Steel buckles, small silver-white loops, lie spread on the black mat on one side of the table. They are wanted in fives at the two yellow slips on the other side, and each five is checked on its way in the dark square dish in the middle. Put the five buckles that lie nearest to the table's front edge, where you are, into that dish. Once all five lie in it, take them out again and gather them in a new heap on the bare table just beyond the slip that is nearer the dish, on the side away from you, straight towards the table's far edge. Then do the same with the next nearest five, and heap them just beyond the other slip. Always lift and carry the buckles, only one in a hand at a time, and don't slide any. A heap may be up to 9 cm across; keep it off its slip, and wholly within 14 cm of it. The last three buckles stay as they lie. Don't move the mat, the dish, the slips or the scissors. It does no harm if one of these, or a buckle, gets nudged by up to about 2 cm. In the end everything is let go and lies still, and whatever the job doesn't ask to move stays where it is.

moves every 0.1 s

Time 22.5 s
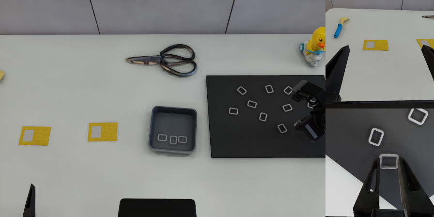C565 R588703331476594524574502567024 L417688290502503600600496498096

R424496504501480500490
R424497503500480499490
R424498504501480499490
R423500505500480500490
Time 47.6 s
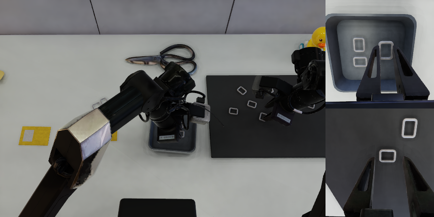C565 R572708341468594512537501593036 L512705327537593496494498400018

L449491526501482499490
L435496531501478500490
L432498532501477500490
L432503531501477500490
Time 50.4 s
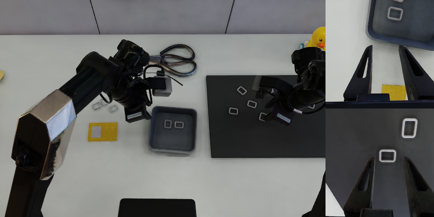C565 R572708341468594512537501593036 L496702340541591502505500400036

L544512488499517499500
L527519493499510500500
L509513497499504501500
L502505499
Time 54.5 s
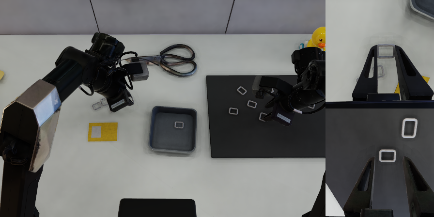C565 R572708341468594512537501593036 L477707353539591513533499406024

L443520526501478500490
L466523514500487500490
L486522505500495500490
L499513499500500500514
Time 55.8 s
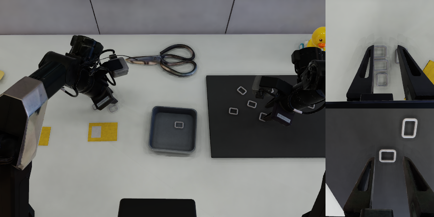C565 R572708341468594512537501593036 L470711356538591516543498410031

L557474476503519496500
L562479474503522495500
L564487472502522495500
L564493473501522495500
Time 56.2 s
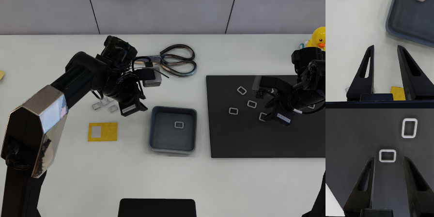C565 R572708341468594512537501593036 L493703346548587507515500401031

L561501473500521496500
L558505476500520496500
L540511483499514498500
L525516490499508499500
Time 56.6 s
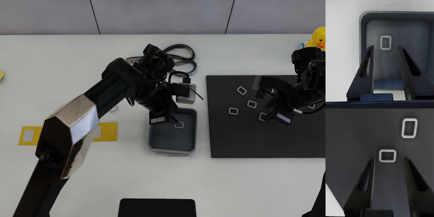C565 R572708341468594512537501593036 L513704337553585495492500400031

L509511497
L503505500
hold
hold
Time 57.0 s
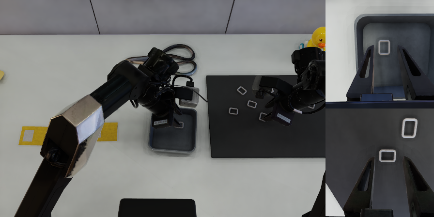C565 R572708341468594512537501593036 L514707336552585494490499400031

hold
L500516500
L499532500
L496529497
L497515498
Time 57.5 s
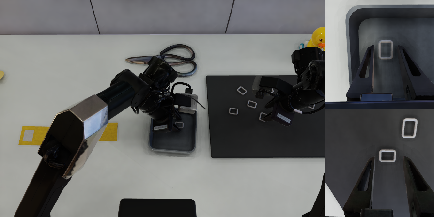C565 R572708341468594512537501593036 L514715337553585494490499401031

L499504499500500500468
L499501499500500500468
L498500499500500501482
L498500499500500501482
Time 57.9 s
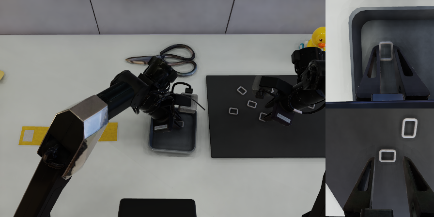C565 R572708341468594512537501593036 L514715337554584495490500401018

L498500499499500501482
L498479499
L498459499
L501466502
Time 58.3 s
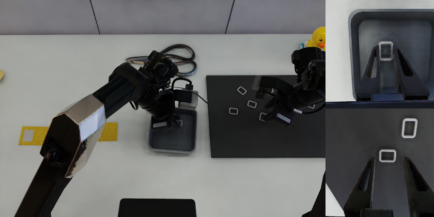C565 R572708341468594512537501593036 L514707336552585493490498401018

L502484503502500498490
hold
L499503499
hold
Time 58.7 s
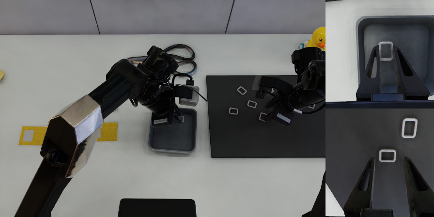C565 R572708341468594512537501593036 L514705336553584494490499401018

hold
hold
hold
L492496502501497500490
L484492503501495500490
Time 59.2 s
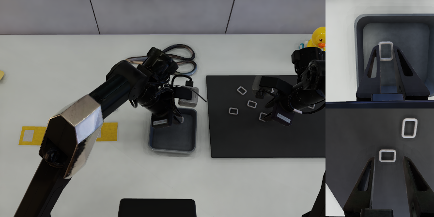C565 R572708341468594512537501593036 L513706336553585494491499400018

L462490506500488500490
L445489511501482499490
L430494513501478500490
L427496512501477500490
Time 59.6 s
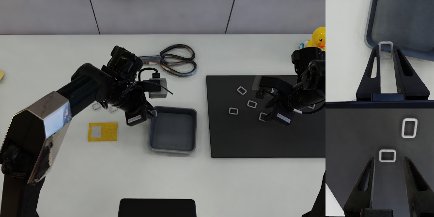C565 R572708341468594512537501593036 L492705341553585507515498401018

L427502511501477500490
L428506511501477500490
L438514508501480500490
L447519507501483500490
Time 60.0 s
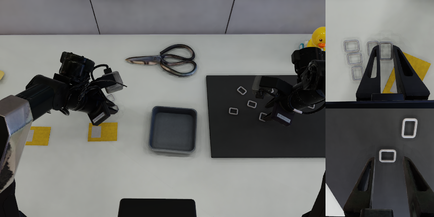C565 R572708341468594512537501593036 L467710346549584522543499410018

L470521503500491500490
L488519500499496500490
L498511499500499500514
L499507499499500501508
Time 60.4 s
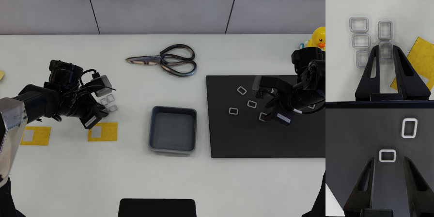C565 R572708341468594512537501593036 L462715347547584525548499412023

L500503500500500501506
hold
hold
hold
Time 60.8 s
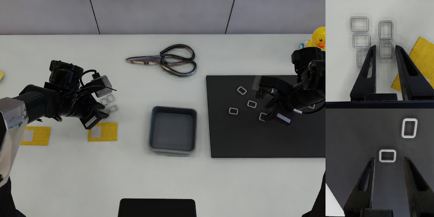C565 R572708341468594512537501593036 L462716347547585526548500412026

hold
L500493499
L499485499
L485473494
L471462491
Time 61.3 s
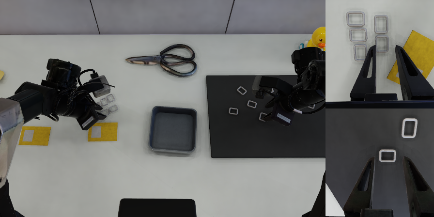C565 R572708341468594512537501593036 L459711344546586523547498412026

L456464487
L451472485
L462486488
L474495492
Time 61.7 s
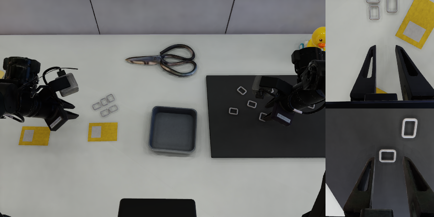C565 R572708341468594512537501593036 L443703341546585526547501412026

L489499494
L495500496
L499498499
L499498499
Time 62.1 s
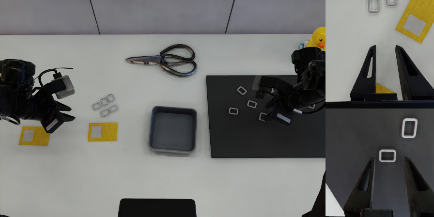C565 R572708341468594512537501593036 L442703340546585525548500412026

L499498499
L499498500
L499498500
L499498500
L499498499
L499498499
L499498500
L500498500
hold
R500510500
R501521499500499500500
R501520498
R501513498
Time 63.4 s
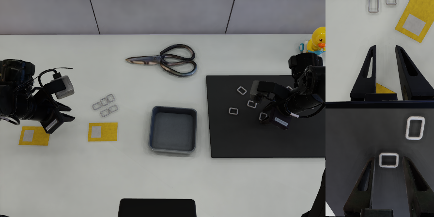C565 R572713341468594511536501593036 L442703340547585525548500412026

R500504500500500500464
R500502500500500499464
R500501499500500500478
R501501499500500500478
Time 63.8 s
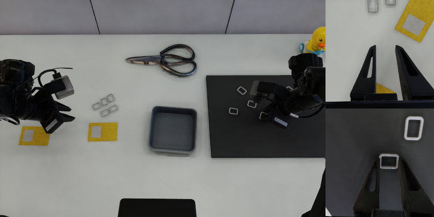C565 R572714342468594513536500593024 L442703340547585525548500412026

R501501498499500500478
R500483498
R500465499
R500471502
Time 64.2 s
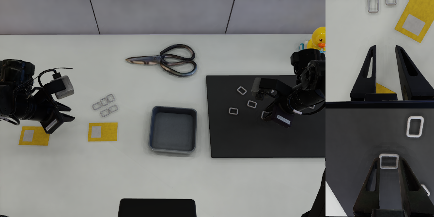C565 R572708341468594510536502593024 L442703340547585525548500412026

R500486503
R500497500
hold
hold
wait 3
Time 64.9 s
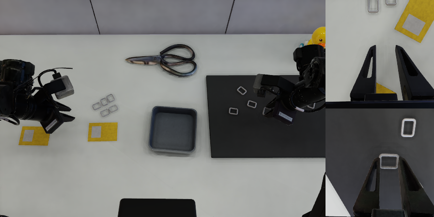C565 R572705341468594512536501593024 L442703340547585525548500412026

hold
R491498498
R483495496500498500490
R462493491501495500490
R446492486501493500490
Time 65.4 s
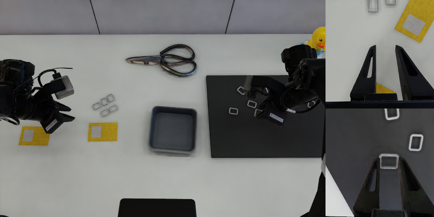C565 R563704339467594510534502594024 L442703340547585525548500412026

R433493482501490500490
R430495482501490500490
R429498482501490500490
R429499482501490500490
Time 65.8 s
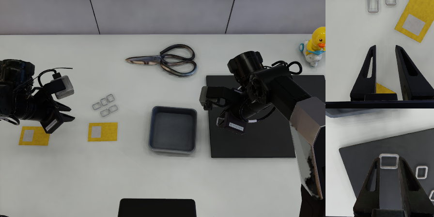C565 R537703332467594506522502597024 L442703340547585525548500412026

R429503483502491500490
R429508483501491500490
R443519486501492501490
R458529490501494501490
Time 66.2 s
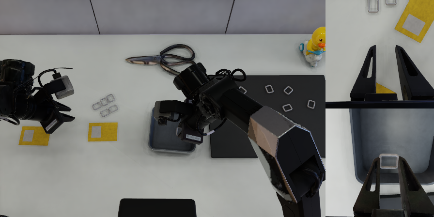C565 R512707327465594504511500599024 L442703340547585525548500412026

R481529495
R494525497
R500513500499500499514
R501505500500501499509
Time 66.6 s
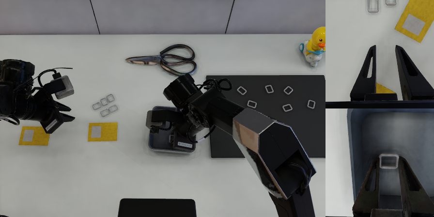C565 R509715326466594502509501600028 L442703340547585525548500412026

R500501501500501500507
hold
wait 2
R499491501
R499483501
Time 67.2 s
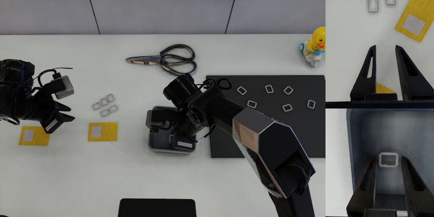C565 R509714326467594502510501600032 L442703340547585525548500412026

R512472507
R525466513501502501500
R544472523502504501500
R554483528502504501500
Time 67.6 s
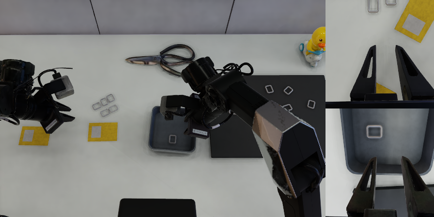C565 R520704332466594504511500599032 L442703340547585525548500412026

R561495529500506500500
R562500529499506500500
R558504527500505500500
R554509526500505500500
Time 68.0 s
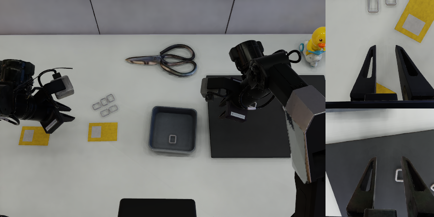C565 R544704342467594506517500599032 L442703340547585525548500412026

R538511517499504500500
R524512511499503500500
R509507504
R502502502
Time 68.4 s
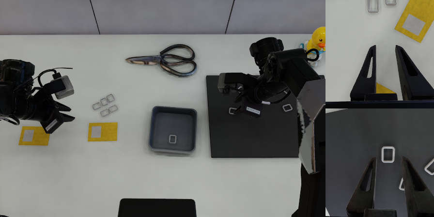C565 R552708346467594506520501598032 L442703340547585525548500412026

hold
hold
R500511500
R500522501500498500500
R500521499
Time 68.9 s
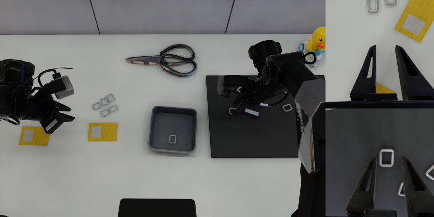C565 R552712346467594506519500598032 L442703340547585525548500412026

R500513499
R500504499500500500468
R500501500500500500468
R500501498499500500482
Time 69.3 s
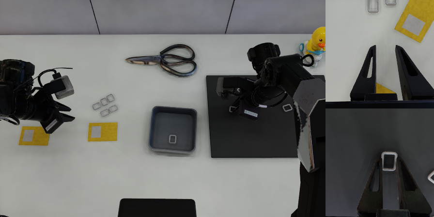C565 R552714347467594507519499598018 L442703340547585525548500412026

R500501498499500500483
R500501498499500500483
R500483498
R500465498
R499472502
R499486504
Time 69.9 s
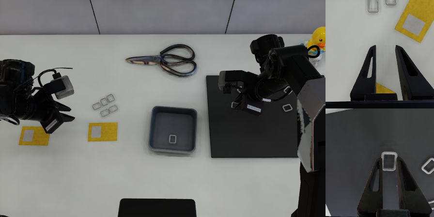C565 R552706346467594506519501598018 L442703340547585525548500412026

R500497500
hold
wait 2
R491496497
R483493494501499500490
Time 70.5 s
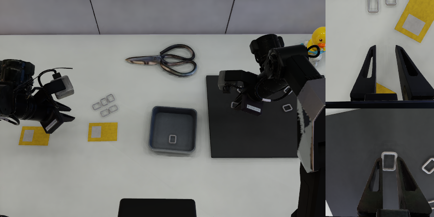C565 R551705345467594505519501598018 L442703340547585525548500412026

R461492485501497500490
R445491478501496500490
R433494473501495500490
R430497472501495500490
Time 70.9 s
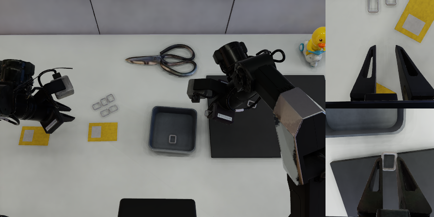C565 R530703338467594504517502599018 L442703340547585525548500412026

R430502471501495500490
R430505472501494501490
R444519478501495500490
R457531484501497500490
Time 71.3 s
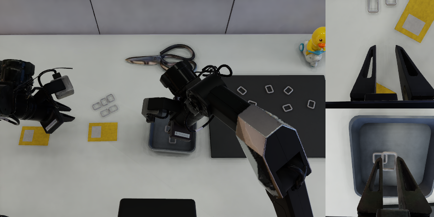C565 R505707329465594504511500599018 L442703340547585525548500412026

R480531491
R494527496
R501514500499500499514
R501505500500500500509
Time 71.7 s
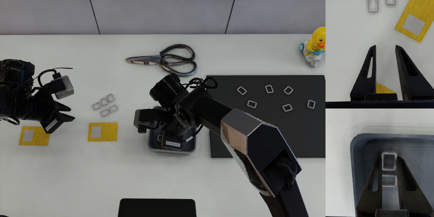C565 R502715327466594502509501600023 L442703340547585525548500412026

R500501501500500500507
hold
hold
hold
